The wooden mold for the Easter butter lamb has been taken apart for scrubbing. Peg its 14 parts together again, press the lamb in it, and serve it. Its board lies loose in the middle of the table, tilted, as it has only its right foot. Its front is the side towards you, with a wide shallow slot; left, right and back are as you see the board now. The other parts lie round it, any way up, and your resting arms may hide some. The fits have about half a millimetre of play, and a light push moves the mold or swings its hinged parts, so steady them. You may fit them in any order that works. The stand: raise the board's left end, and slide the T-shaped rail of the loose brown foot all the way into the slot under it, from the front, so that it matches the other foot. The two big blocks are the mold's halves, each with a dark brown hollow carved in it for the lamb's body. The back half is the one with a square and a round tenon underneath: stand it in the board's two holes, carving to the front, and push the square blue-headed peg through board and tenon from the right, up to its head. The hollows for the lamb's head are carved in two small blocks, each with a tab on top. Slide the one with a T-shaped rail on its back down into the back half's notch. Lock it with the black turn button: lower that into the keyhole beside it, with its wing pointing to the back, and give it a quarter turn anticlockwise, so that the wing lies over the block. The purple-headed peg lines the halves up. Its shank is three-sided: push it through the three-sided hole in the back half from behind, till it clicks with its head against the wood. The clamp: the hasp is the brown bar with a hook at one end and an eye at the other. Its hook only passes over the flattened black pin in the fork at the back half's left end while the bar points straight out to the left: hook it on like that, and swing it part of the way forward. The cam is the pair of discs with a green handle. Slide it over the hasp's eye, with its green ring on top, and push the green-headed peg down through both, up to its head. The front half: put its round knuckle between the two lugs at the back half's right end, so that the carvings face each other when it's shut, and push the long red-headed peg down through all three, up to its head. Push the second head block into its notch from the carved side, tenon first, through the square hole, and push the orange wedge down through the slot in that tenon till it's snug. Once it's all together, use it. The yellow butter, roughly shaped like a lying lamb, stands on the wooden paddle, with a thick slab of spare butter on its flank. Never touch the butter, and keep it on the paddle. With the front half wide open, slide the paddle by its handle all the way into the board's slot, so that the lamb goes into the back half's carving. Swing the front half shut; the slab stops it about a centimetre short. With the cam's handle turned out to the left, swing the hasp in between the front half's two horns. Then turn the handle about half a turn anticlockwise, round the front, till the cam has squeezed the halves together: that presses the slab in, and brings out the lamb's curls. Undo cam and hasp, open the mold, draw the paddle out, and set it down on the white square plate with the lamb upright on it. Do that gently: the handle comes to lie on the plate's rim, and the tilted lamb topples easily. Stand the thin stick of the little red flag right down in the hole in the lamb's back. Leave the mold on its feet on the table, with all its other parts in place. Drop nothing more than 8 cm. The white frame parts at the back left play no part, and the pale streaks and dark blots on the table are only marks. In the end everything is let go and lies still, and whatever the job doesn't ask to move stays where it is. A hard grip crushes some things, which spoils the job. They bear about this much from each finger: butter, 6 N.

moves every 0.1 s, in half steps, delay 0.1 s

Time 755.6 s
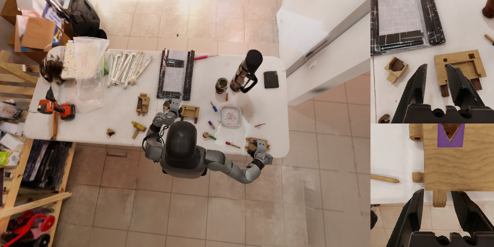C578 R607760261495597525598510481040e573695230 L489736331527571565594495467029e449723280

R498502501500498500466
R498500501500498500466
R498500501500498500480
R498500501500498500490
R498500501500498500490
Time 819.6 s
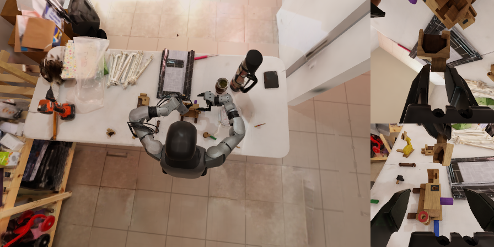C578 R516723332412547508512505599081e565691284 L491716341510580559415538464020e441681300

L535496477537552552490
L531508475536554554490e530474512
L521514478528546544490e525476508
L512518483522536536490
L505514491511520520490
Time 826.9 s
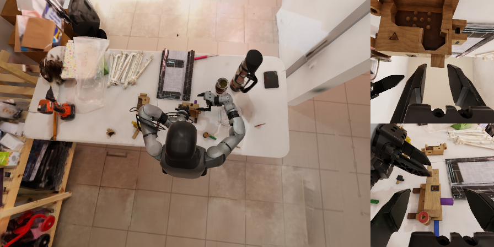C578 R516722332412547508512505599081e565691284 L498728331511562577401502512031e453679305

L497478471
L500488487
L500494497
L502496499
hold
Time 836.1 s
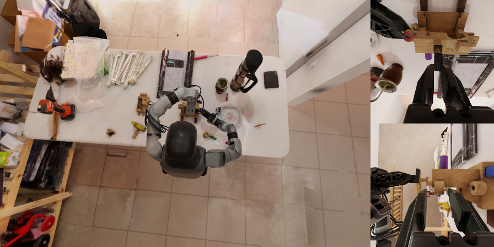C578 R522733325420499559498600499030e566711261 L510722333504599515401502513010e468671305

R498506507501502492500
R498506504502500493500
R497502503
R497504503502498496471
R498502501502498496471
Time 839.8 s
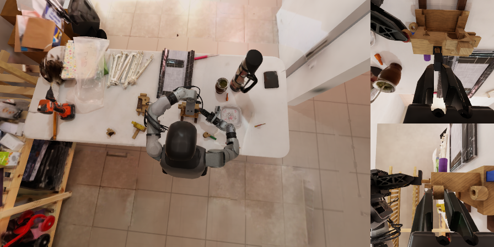C578 R521734327420501560501600500014e564713261 L509724334505598517401503513010e467672305

L503512500
L501514502
L501516502
L501514502
L501516502
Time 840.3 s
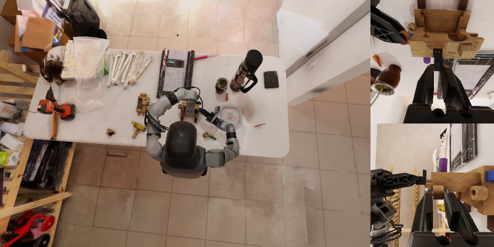C578 R521734327420501560501600500014e564713261 L509726334505598517401502513010e467673305

L501516502
L503514500
L503514500
L502516499
L502518499
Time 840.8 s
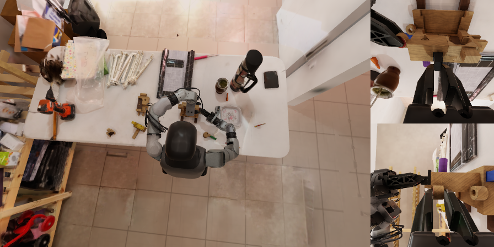C578 R521734327420501560501600500014e564713261 L509729334504598517401502514010e467674306

L500500500
L500500500500500500491
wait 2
L500502500500486500491
L497502500500472500491
L496502501500452500491
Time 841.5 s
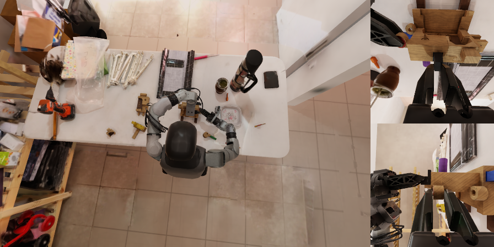C578 R521734327420501560501600499014e564713261 L509729334503598518401501511010e468674306

L494502502499440498491
L493502501497434500491
L493502501498432501491
L493502501498432501491
L492502499499432498491
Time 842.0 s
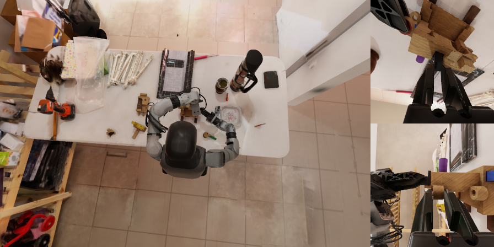C578 R521734327420501560501600499014e564713261 L508729334495598518405501468010e469674306

L493502498499432498491
L493502498499430498491
L493502498499430498491
L493502498499432498491e532494492
L495502497497432500491e535494489
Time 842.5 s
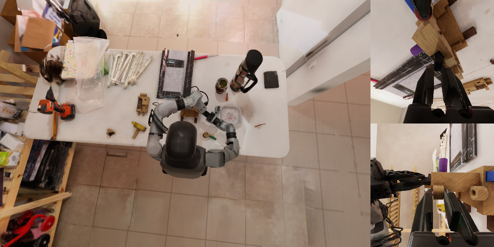C578 R521734327420501560501600500014e564713261 L507729334487598513432501427010e474675305

L495502497497432500491
L495502497499432498491
L495502497499434498491
L495502497499446498491
L495502497497456500491
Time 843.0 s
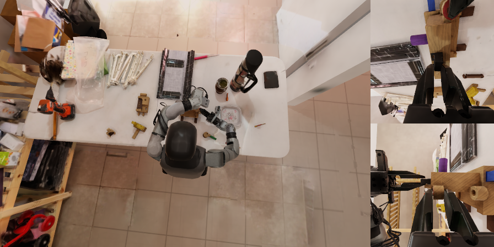C578 R521734327420501560501600500014e564713261 L507729333483598505475500403010e482675302

L496502498498476501491
L497502500498488501491
hold
hold
hold
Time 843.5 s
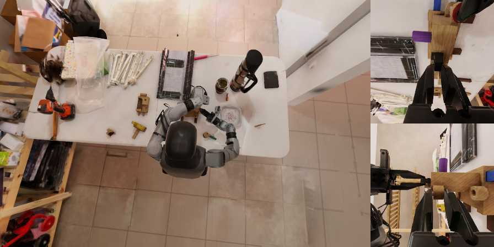C578 R521734327420501560501600500014e564713261 L507729333482598502490500401010e485677301

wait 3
R500500500500500500514 L497502500500500500514
R500500500500500500513 L497502500500500500513
R500502500499500498510 L499500498500502500510
R500512497 L500496503
R500512497 L500496503
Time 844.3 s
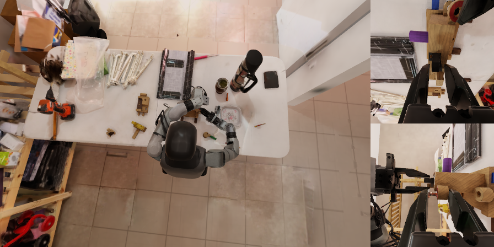C578 R521733327420499560500600501026e564713261 L506730332482598501489499401021e485677301

R502510499 L501496502
R503510497 L501496502
R503508497
R503506497
R502504499 L506478501
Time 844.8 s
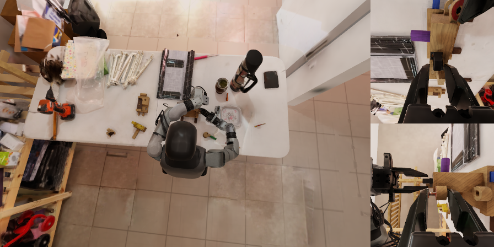C578 R521733327420500560500600500026e564713261 L506730332482598501489499401021e485677301

L510456500
L510446500
L506452498
Re487512500 L500472500
Re486512499 L497490503
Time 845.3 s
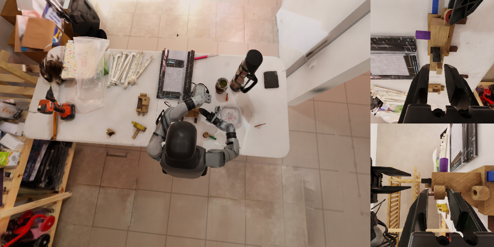C578 R521734327420501560501600500026e564713261 L509721332484599501489499401021e487673299

L495500504
L495500504
L495500504
L497500503
hold
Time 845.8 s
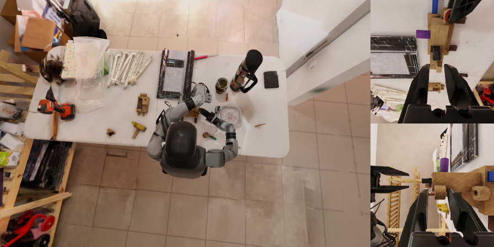C578 R521734327420501560501600500026e563715260 L509720332483599501489499401021e487672299

hold
hold
hold
hold
hold
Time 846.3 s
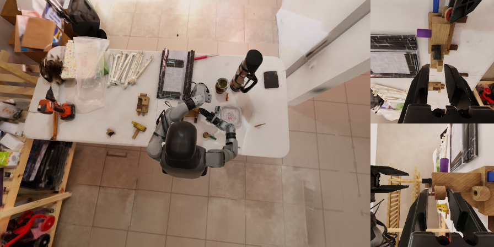C578 R521734327420501560501600500026e563715260 L508720332483598501489499401021e486672299

R517502486 L466506515494520502514
R534502472 L433512529489540506514
R543500468 L415520535489564506507
R539494469 L421526533492580506500
R523494481e498504488 L426530524494586505500
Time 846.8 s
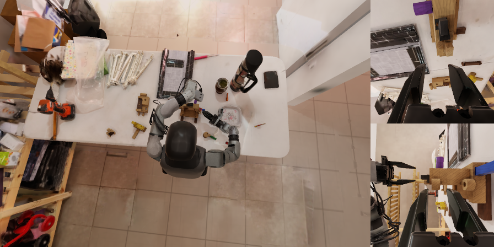C578 R527735322420502560502600499026e565714257 L495721338480598501467494406034e474670303

R509496492e491510495 L433532513495588504500e420486500
R503494500 L435540496494588502500e421486495
R507498499 L436548482489588499500
R502500499 L435560458483586495500
L431566443481586495500
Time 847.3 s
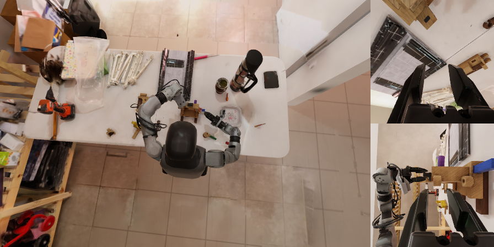C578 R529734321420501560501600500026e565714256 L476730341482598510419491442034e454669303

L430570420476582489500
L430574407472580484500
L432568390468574480500
Re491508502 L437560381465570479500
Re491508502 L446538389465560479500
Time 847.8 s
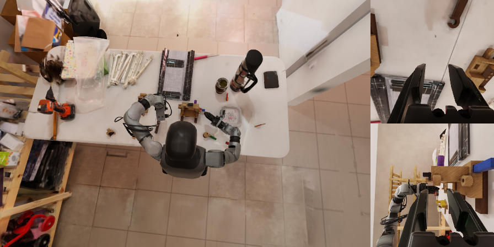C578 R529734321420501560501600500026e565714256 L460744326493600501401494490034e438673297

L453524401468550482500
L475508440480530488500
L499502473491516492500
L512498493498506494500
L512498496
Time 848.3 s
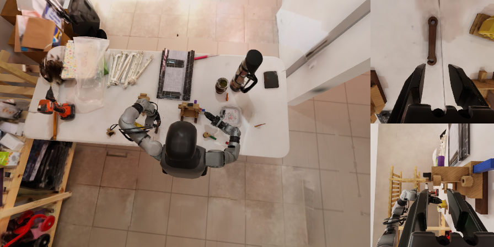C578 R529734321420501560501600500026e564715256 L449749309500599484402504521034e431675292

L513498497
L513498497
L510500497
L506500498
hold
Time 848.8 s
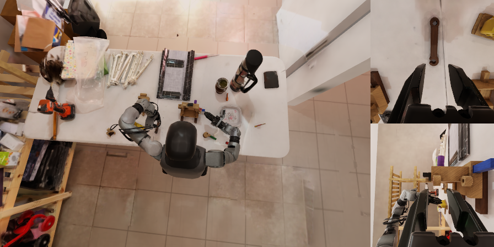C578 R529734321420501560501600500026e564715256 L450749309501599483403505523034e431675292

hold
hold
L506518495498498501500
L511536491497496505500
L510550490
L502554490
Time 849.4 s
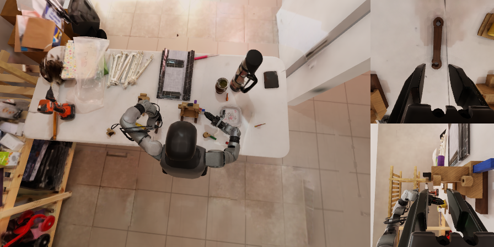C578 R529734321420501560501600500026e564715256 L452753308501598482402505522034e432677293

L495546491
L493534498
L493520501
L492512499
L492506499
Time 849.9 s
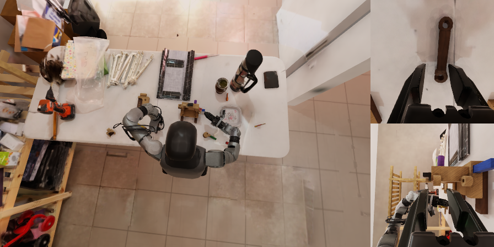C578 R529734321420501560501600500026e564715256 L453761306501598482402505520034e433681295

L493504498
L493504498500500503465
L493504498500500503465
L492502496500502503480
L495502497500502503487
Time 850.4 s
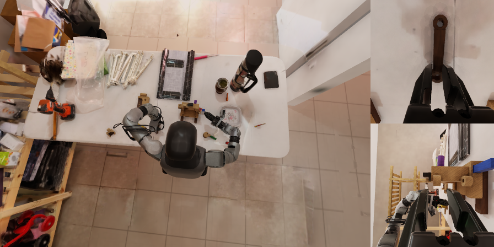C578 R529734321420501560501600500026e564715256 L453761306501598482402505520013e433681295

L495502497500502503487
L496502498500500503487
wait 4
L497476500
L497450500
L525436495499516498490
